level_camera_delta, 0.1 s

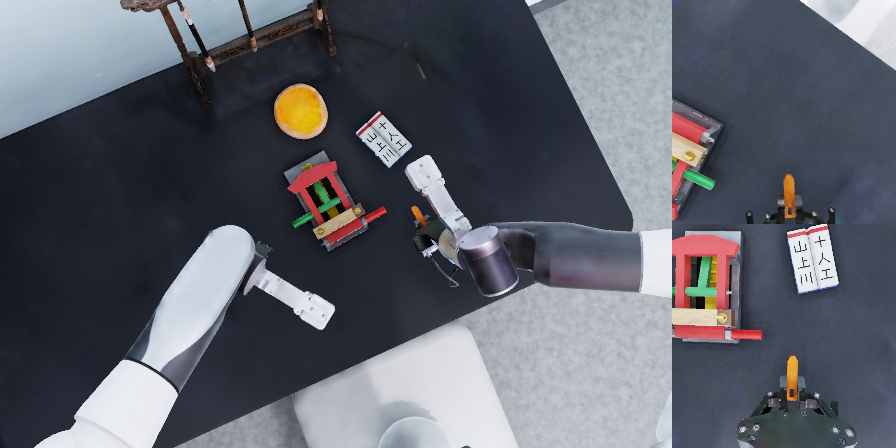R 156 1207 144, -23 92 32, 87 4 50, 11. L -136 1209 64, 4 100 0, -50 2 -86, 11. Camera 1274, 0 99 12, 100 0 0

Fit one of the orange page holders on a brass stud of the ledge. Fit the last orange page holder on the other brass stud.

R510495508503483503489 L518494512500483497489
